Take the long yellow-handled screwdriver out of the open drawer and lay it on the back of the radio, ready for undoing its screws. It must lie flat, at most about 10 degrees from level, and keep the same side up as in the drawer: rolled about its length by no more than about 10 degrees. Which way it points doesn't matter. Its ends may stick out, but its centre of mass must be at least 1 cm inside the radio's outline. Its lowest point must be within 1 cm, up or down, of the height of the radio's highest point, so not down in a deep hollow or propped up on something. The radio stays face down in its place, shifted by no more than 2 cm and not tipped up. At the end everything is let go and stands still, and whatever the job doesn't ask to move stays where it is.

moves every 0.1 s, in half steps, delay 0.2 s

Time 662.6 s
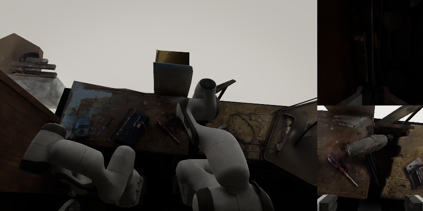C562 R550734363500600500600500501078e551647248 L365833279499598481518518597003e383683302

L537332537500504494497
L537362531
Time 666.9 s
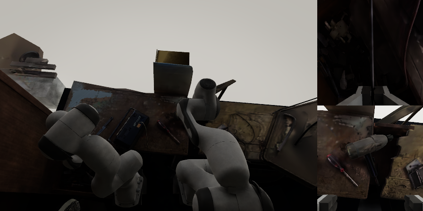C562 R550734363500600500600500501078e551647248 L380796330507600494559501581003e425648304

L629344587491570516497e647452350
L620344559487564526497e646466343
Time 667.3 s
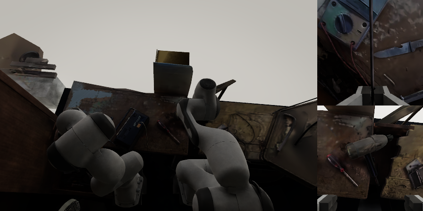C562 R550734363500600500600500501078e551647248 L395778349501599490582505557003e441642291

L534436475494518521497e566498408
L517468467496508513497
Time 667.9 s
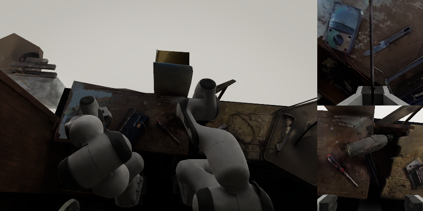C562 R550734363500600500600500501078e551647248 L402767352490599488589514543003e451640279

L503486476497500506497
L502484483
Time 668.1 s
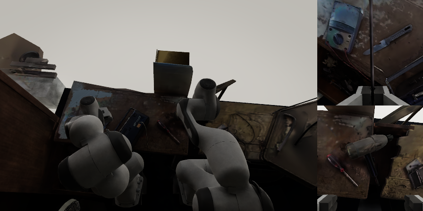C562 R550734363500600500600500501078e551647248 L402767350489598486589516543003e451640279

L501486490
L500490494
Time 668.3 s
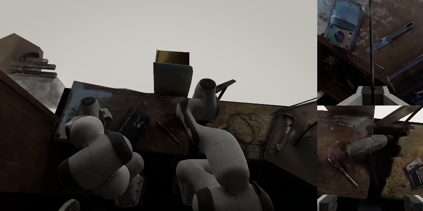C562 R550734363500600500600500501078e551647248 L403766349488598486589517543003e452640277

hold
hold
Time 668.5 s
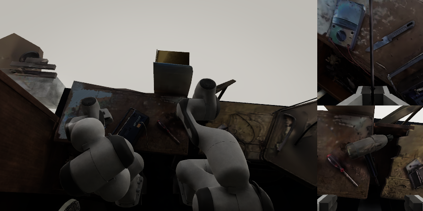C562 R550734363500600500600500501078e551647248 L403765348487598486589518543003e454640275

L497504503
L497506503
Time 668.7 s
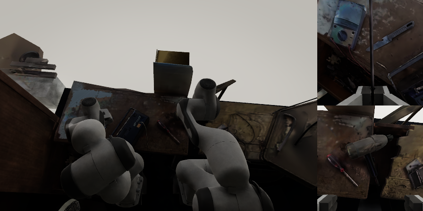C562 R550734363500600500600500501078e551647248 L403764348487598487589518543003e454640274

L497506503
L497506503
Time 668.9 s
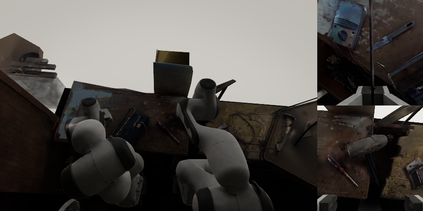C562 R550734363500600500600500501078e551647248 L403765348487598486589518543003e454640274

L499506504
L499506504
L499506504
L499506504
L499506504
L497506506
L497504506
L497502506
L496498507
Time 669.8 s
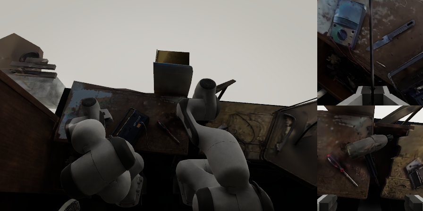C562 R550734363500600500600500501078e551647248 L403765347487598486589518543003e454640275

L496498507
L496498507
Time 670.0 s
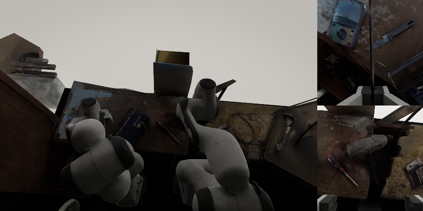C562 R550734363500600500600500501078e551647248 L403765347487598486589518543003e454640275

L499498504
hold
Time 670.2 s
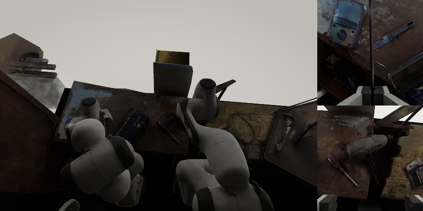C562 R550734363500600500600500501078e551647248 L403765348487598486589518543003e454640275

hold
hold
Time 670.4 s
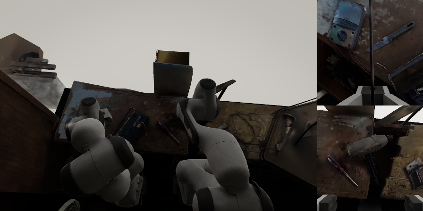C562 R550734363500600500600500501078e551647248 L403765348487598486589518543003e453640276

hold
L530500509499514501497
L557498518497530503497
L556498516500530503497
L574500517499538504497
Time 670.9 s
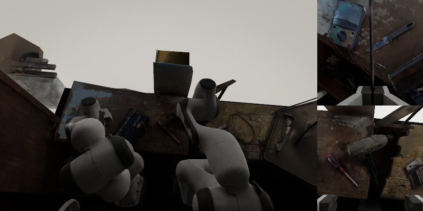C562 R550734363500600500600500501078e551647248 L404765349486598486590518539003e454640276

L583500514499542504497
L567498505500534503497
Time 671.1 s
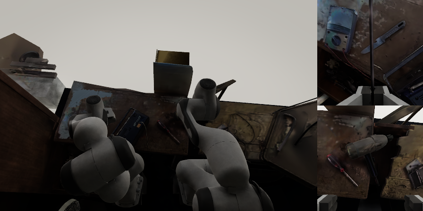C562 R550734363500600500600500501078e551647248 L409765352484598487593519532003e454640276

L574498503499538504497
L579496503499544504497
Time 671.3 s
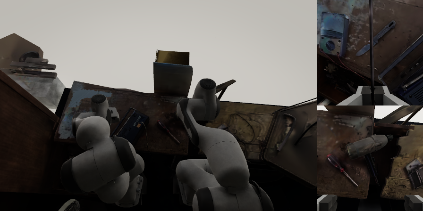C562 R550734363500600500600500501078e551647248 L414766354483598488595520523003e454640276

L564494496500536503497
L573494497502538504497
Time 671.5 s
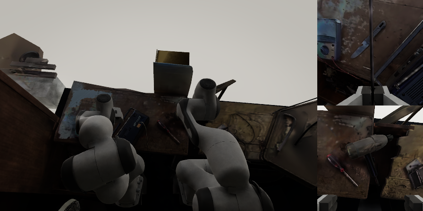C562 R550734363500600500600500501078e551647248 L419766356481598488597520514003e455640276

L579494497500542506497
L562494492502534504497
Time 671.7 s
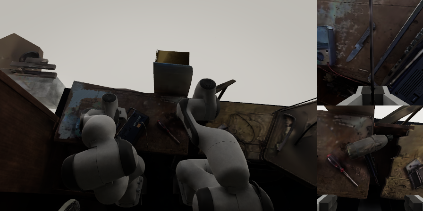C562 R550734363500600500600500501078e551647248 L424767357480597489598521506003e455640276

L569496493500538506497
L573500494500544506497
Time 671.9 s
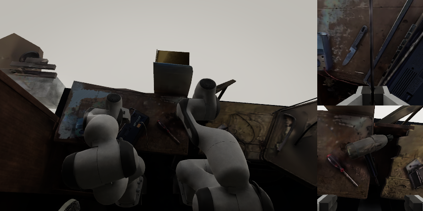C562 R550734363500600500600500501078e551647248 L429767359478597491598521496003e455640276

L558498491502536504497
L565506492502538504497
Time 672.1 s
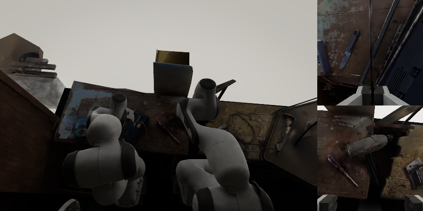C562 R550734363500600500600500501078e551647248 L434767360477597492597522488003e456640276

L572514493500544506497
L579530494500536506497
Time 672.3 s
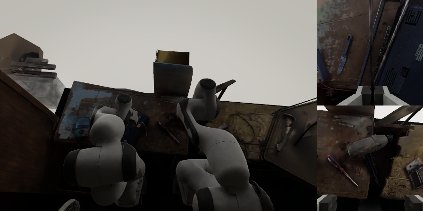C562 R550734363500600500600500501078e551647248 L439768360476597494595523479003e456640276

L582542494500524503497
L565544492499512501497
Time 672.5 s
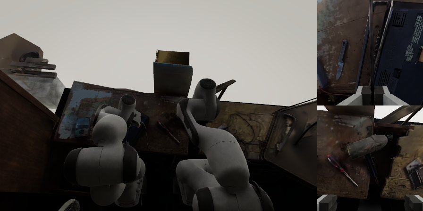C562 R550734363500600500600500501078e551647248 L444769361474596498592524469003e457640276

L549550491
L537550493
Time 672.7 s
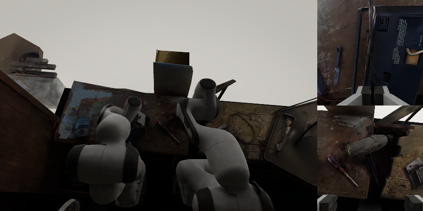C562 R550734363500600500600500501078e551647248 L450771361473596499590525465003e457640279

L525540496
L517538499
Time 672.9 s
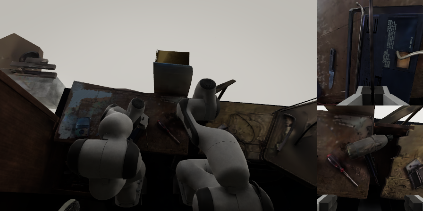C562 R550734363500600500600500501078e551647248 L453775360473596499590525464003e457640283

L511532502
L506526503
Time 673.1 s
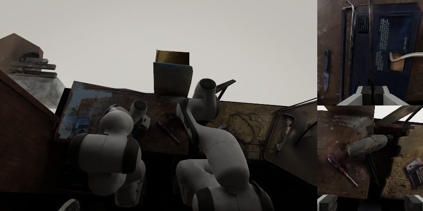C562 R550734363500600500600500501078e551647248 L455778360473596499590524464003e456641286

L503524503
L503522503
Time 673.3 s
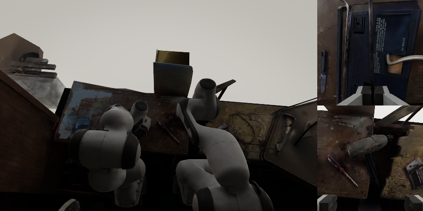C562 R550734363500600500600500501078e551647248 L456780360473596499590524464003e456641289

L501516501
L501514501
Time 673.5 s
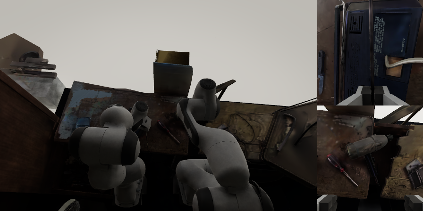C562 R550734363500600500600500501078e551647248 L456782360473596499590524464003e455641292

L501514501
L500514503
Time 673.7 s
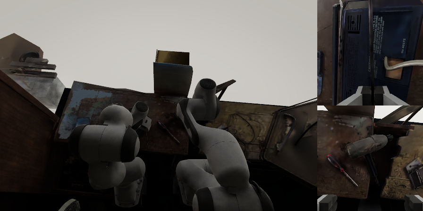C562 R550734363500600500600500501078e551647248 L456782360474596498590524464003e455641293

L499516501
L499512501
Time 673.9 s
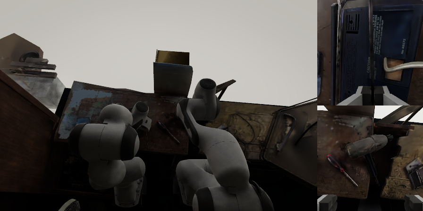C562 R550734363500600500600500501078e551647248 L456784360473596499590524464003e454642295

L500508500
L500506500
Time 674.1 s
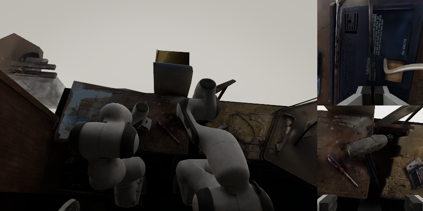C562 R550734363500600500600500501078e551647248 L456784360473596499590524464003e454642296

L501504499
hold
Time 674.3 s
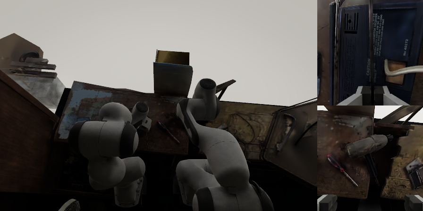C562 R550734363500600500600500501078e551647248 L456785360473596498590524464003e454642297

hold
hold
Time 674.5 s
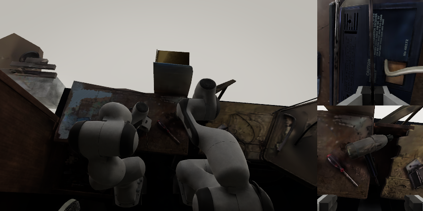C562 R550734363500600500600500501078e551647248 L456785360473596499590524464003e454642297

L501502499500498500514
L501502499500500500513
